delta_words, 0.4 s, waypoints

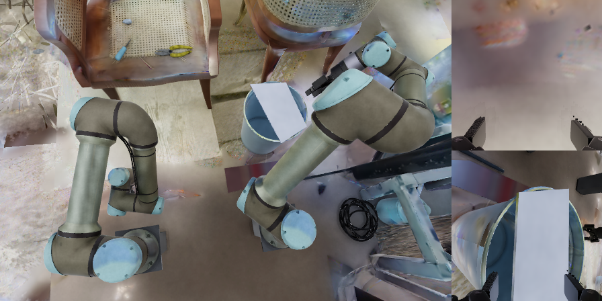R 425 902 516, -59 76 -26, -70 -65 -31, 71. L -344 1288 215, 7 98 17, -93 0 37, 88. Camera 1332, 6 96 27, 100 -7 0

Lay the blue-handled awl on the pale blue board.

R right 26 up 58 away 11 tipaway 0 open 17 L right 0 tipaway 0
